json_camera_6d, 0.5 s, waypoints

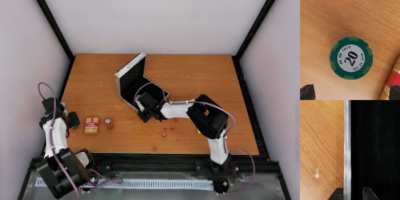R -46 70 1020, -41 10 90, 65 -66 37, 13. L -406 117 915, -18 17 97, 88 -41 23, 58. Camera 934, -1 -52 -85
{"right": {"position": [-0.046, 0.070, 1.020], "rotation": [-0.633, -0.746, -0.206, 0.654, -0.658, 0.373], "gripper": 0.013}, "left": {"position": [-0.406, 0.117, 0.915], "rotation": [-0.440, -0.895, 0.076, 0.880, -0.413, 0.234], "gripper": 0.058}}

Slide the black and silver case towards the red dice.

{"right": {"position": [-0.032, 0.093, 1.004], "rotation": [-0.630, -0.755, -0.183, 0.661, -0.645, 0.383], "gripper": 0.000}, "left": {"position": [-0.404, 0.111, 0.898], "rotation": [-0.435, -0.898, 0.072, 0.882, -0.409, 0.234], "gripper": 0.059}}
